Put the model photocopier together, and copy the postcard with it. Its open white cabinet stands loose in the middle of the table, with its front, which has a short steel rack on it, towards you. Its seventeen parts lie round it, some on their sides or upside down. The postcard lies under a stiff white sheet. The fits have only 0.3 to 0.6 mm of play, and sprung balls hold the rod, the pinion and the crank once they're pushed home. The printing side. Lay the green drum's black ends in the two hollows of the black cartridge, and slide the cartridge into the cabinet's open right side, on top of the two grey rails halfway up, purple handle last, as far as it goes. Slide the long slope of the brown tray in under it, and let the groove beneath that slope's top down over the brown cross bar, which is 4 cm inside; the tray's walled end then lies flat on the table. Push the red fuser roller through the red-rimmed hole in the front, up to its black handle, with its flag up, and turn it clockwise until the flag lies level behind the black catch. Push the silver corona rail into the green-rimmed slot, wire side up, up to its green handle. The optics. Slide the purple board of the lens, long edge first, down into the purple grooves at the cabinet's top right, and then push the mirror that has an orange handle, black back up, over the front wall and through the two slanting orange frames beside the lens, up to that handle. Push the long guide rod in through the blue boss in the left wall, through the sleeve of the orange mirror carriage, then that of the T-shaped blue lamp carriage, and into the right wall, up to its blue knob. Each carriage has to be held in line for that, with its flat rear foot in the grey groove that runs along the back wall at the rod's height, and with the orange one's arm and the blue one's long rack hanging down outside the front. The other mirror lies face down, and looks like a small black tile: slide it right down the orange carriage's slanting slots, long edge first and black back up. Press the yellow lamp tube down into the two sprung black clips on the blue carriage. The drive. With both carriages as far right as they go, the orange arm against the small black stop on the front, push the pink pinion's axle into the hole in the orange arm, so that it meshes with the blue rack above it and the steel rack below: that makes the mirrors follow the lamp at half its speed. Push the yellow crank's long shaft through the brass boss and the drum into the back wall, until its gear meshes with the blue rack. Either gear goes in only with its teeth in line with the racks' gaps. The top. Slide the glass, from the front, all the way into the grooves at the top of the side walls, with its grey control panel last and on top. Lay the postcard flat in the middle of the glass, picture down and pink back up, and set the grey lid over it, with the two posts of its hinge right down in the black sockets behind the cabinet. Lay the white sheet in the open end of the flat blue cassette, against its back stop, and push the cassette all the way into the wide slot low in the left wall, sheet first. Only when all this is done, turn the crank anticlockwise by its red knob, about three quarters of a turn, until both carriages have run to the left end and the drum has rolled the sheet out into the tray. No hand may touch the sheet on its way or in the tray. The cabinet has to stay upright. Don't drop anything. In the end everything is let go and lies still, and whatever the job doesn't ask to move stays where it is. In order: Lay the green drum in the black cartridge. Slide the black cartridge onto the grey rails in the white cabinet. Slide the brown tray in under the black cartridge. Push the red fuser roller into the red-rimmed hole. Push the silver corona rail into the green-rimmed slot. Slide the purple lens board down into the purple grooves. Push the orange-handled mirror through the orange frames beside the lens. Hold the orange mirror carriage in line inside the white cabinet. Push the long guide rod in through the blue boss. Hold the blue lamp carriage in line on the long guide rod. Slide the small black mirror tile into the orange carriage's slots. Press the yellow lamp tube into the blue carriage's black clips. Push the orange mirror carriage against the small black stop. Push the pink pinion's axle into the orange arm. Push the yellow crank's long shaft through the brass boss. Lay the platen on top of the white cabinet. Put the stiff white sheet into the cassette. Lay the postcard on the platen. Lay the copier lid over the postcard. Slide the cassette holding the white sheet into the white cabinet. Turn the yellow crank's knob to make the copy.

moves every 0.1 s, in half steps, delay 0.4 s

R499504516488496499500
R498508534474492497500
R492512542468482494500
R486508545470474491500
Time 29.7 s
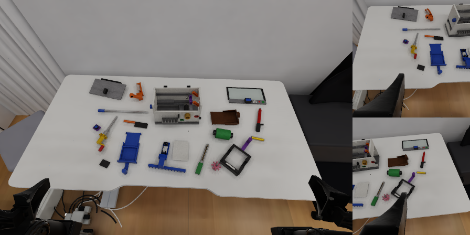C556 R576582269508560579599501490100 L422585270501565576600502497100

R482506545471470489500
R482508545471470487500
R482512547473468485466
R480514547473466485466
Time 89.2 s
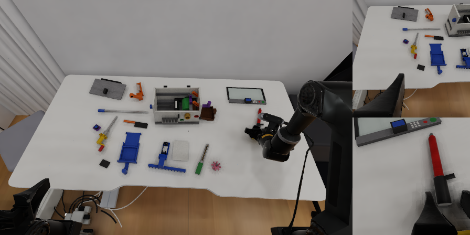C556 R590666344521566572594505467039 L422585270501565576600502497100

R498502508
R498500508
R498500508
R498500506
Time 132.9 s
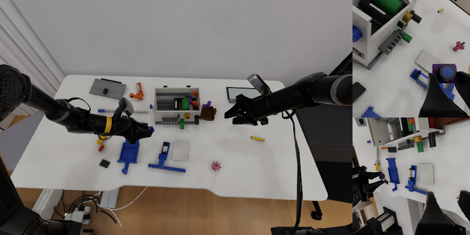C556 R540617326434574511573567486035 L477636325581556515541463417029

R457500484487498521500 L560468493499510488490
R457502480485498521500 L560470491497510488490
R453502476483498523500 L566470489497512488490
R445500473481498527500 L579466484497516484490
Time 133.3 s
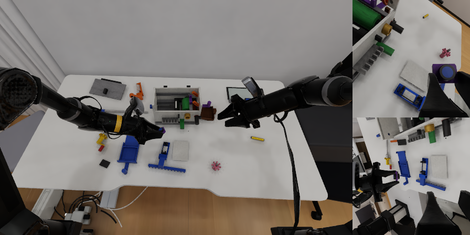C556 R534616325426567507565574480035 L488631322586551508532460414029

R457502476485498521500 L559474487497512488490
R451508476485498521500 L532484494498506494490
R445512477485498519500 L512492503
R441514477485498519500 L506494506
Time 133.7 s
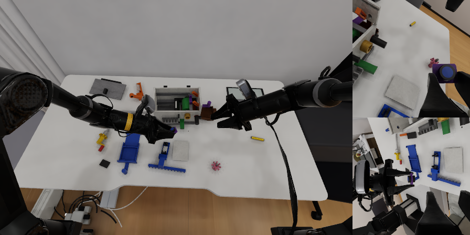C556 R527616323419559503556579475035 L498627320589545501523457413029

R453512478489498515500 L506496506
R461514482492498510500 L504496504
R465516486494498506500 L504498504
R469516485494498504500
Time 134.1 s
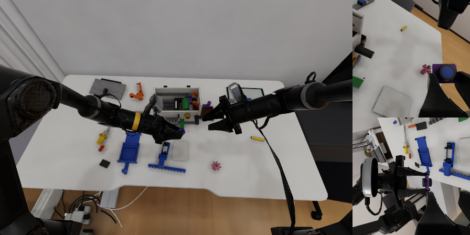C556 R520616321414551499549582470035 L502626319590543498520455413029

R473516489
R478518491
R480518495
R480518495
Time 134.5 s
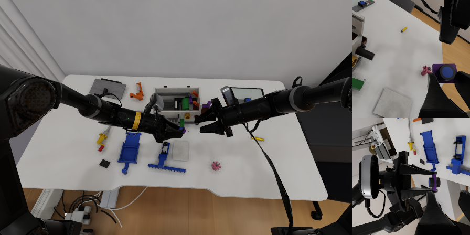C556 R515617320412548498546583469035 L503625319590543499520455413029

R482516495
R486514497
R490512496
R494510498
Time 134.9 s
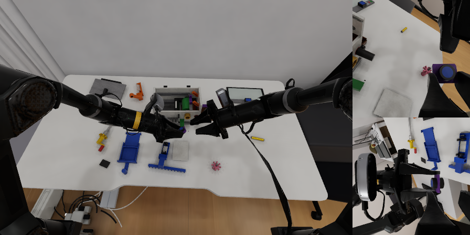C556 R512619319412547497546583468035 L503625319590543499520455413029

R496510498
R496508498
R496508498
R496506498
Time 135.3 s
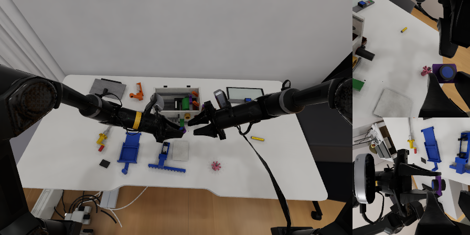C556 R511619319412547497546583468035 L503625319590543499520455413029

R498504498
hold
hold
hold
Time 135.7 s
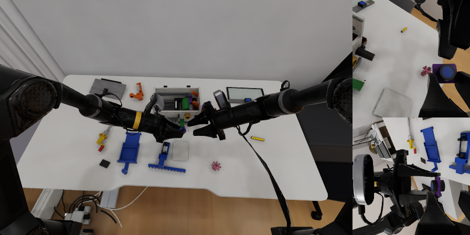C556 R510620319412547497546583468035 L503625319590543499520455413029

R488506499500500502500
R478510501
R472510501
R478506503
R482504505
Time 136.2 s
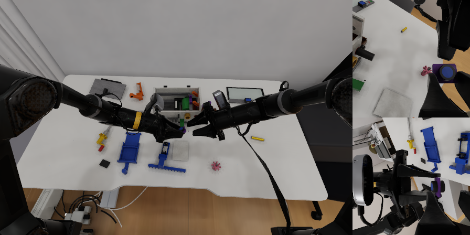C556 R510621319412547497546583468035 L503625319590543499520455413029

R486504505
R484504505
R484506505
R484506505
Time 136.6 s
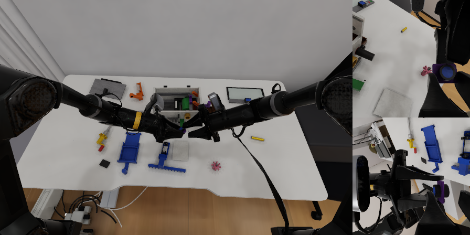C556 R506623318412547496545583467035 L503625319590543499520455413029

R488502505
R494500504
R496498504
R498498504
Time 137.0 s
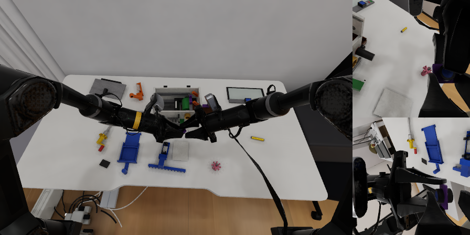C556 R503624318412547496545583467035 L503625319590543499520455413029

R498498504
R500496504
hold
hold
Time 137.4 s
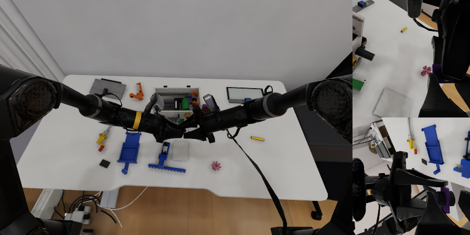C556 R503624319412547497545583467035 L503625319590543499520455413029

R500498500500500502465
R500498500500500502465
R500498500500500502480
R500500500500500500484
R500500500500500500484
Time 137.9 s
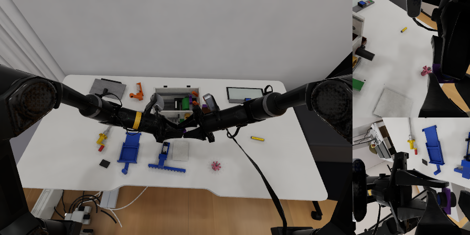C556 R503624319412547497545583468020 L503625319590543499520455413029

R500500498500500500484
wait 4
L500498500500500498516
L500498500500500498516
L500498500500500500513
hold
hold
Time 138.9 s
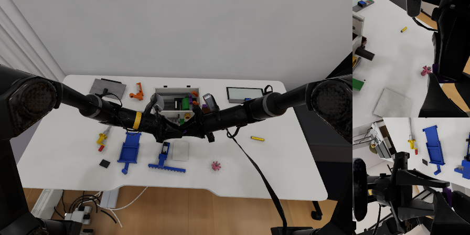C556 R502624319412547497545583468017 L503626319590543498520455413031

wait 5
R517494513504500494490 L472488501
R533488524507500486490 L444476501502498500500
R535486526507500484490 L442474501
R528492545513498473490 L436476505506484504500
R519498559518498465490 L434480507510472508500
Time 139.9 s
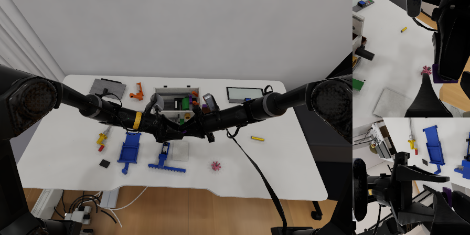C556 R503624319412547497545583468017 L502625319590543498519455413044

R515500571522498459490 L442488511517464513500
R514502573524498455490 L449498518523458519500
R509502572524498455490 L453506524525458523500
R509502572524498455490 L453508524525458527500
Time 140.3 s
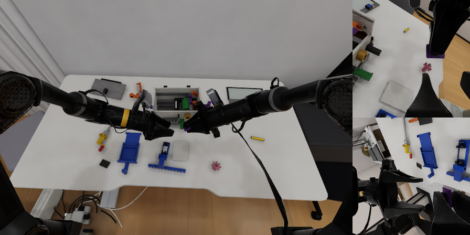C556 R507623323417555498554579471017 L493621320590543503523457413044

R512502574526498455490 L453508522525462531500
R514504575524498455490 L451506520524464533500
R514508577524498453490 L449506518522466537500
R514508577524500453490 L445508519518466539500
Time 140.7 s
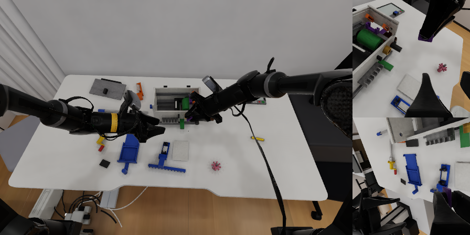C556 R509624335435575505574565483017 L485619323582550530548472417044

R512506578526500455490 L439510519512466539500
R514506577526500455490 L435510517506464540500
R512504580526498455490 L431510515496464538500
R514502575524498455490 L427512514488462535500
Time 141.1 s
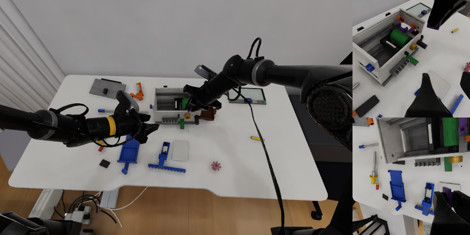C556 R510625344452587510587549491017 L479619326567556549564491424044

R514502573524498455490 L427510516475462525500
R514502573524498455490 L431504517471462515500
R511520560520500465490 L435502517466462508500
R510536544515500477490 L433504515464462506500
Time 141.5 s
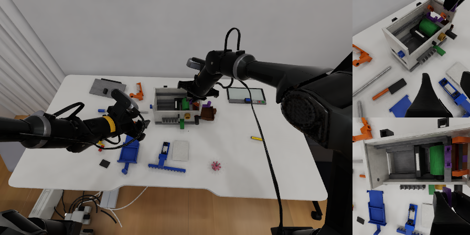C556 R512627356475594521597526498017 L469619329543566562577508437044

R507530528509502488490 L435504513464462502500
R501512520508500496490 L436502511464462500500
R495492518508500500490 L442504511462462494500
R493486518508500502490 L444506509461462490500
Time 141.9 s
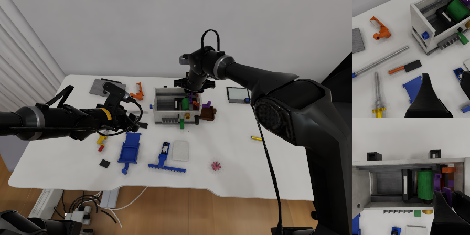C556 R514631365498595531600502502017 L457620333522579557589507455044

R493486518508500502490 L450512504461466482500
R493488516508500502490 L456512500463472476500
R495492512506500502490 L474510495473484481500
R496496508 L482508495477488479500
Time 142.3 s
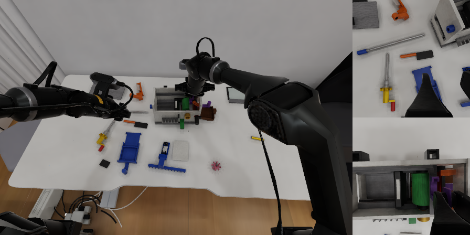C556 R515634366500595530600499502017 L449618336514587548596499473044

R498498504 L484508497481488477500
L484508499481490477500
L490506496485492483500
L492504496487494483500
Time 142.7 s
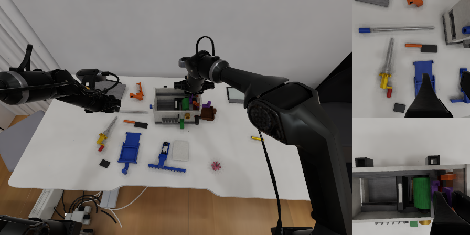C556 R515633367500594533600499502017 L442619337517592536598486490044

L490504496489494480500
L490504498489494479500
L490504498489492477500
L496502496489496482500
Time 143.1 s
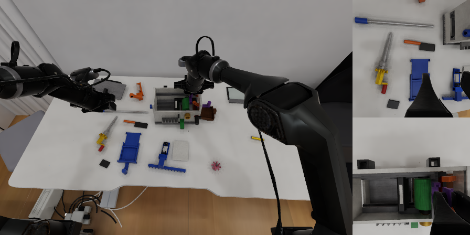C556 R514633368500594534600500502017 L439620338524592531597475498044

L502502494493500488500
L504502494496502492500
L506502492496502494500
L506504492494502496500
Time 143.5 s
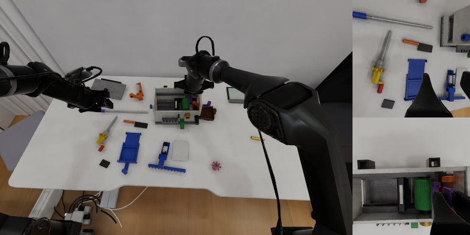C556 R514633368499594534600500502017 L436620339532590529593465505044

L504504492494502496500
L504502494
L502502496
hold
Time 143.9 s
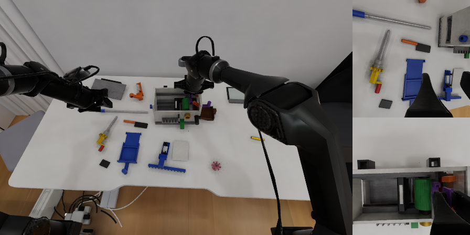C556 R514633368499594534600500502017 L436620339534590529593463505044

hold
hold
R498506500
R498512498
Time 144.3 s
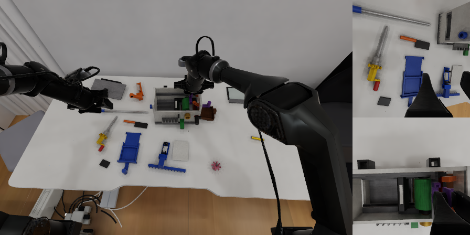C556 R514633368499594534600500502017 L437620338535590527592462505044

R496516498
R498522498
R498524498
R500520498
R500514498
R500508498
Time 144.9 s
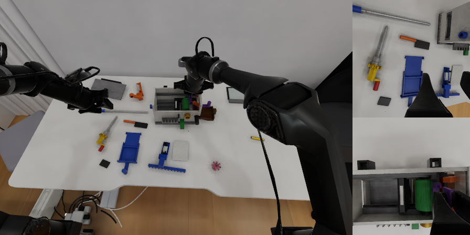C556 R514634368499594534600500502017 L437620338535590527592462505044

R500506498
R500506498
R500506498
R500504498
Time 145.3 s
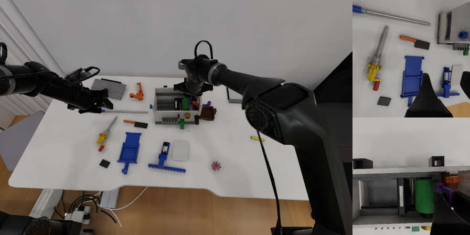C556 R514636368499594534600500502017 L437620338535590527592462505044

hold
hold
hold
R498506498
R496510496
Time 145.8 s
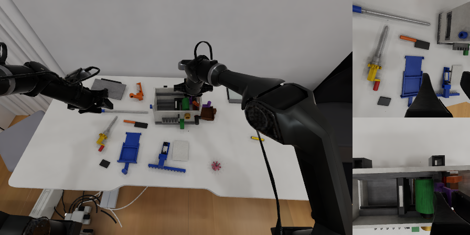C556 R514637368499594534600500502017 L437620338535590527592462505044

R496512498
R498512500
R500510502
R500510502
R500508502
R500508500
R500506500
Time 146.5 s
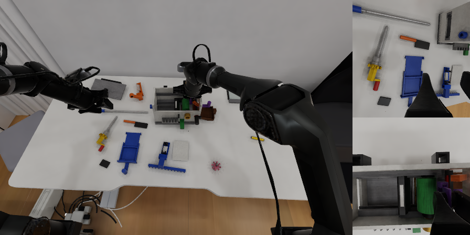C556 R514638367500594534600500502017 L437620338535590527592462505044

R500506500
R500506500
R500506500
R500504500
